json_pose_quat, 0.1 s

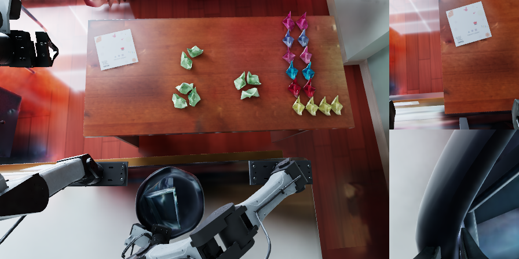R -213 99 -29, 9 -1 -100, 96 -26 9, 14. L 274 353 380, 47 0 -88, -1 -100 0, 98. Camera 2 3 867, 18 -3 -98, -1 -100 3
{"right": {"position": [-0.213, 0.099, -0.029], "rotation": [0.032, 0.792, 0.608, 0.032], "gripper": 0.014}, "left": {"position": [0.274, 0.353, 0.380], "rotation": [0.001, 0.971, -0.006, 0.240], "gripper": 0.098}}

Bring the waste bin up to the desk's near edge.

{"right": {"position": [-0.188, 0.085, -0.005], "rotation": [0.042, 0.791, 0.609, 0.038], "gripper": 0.000}}
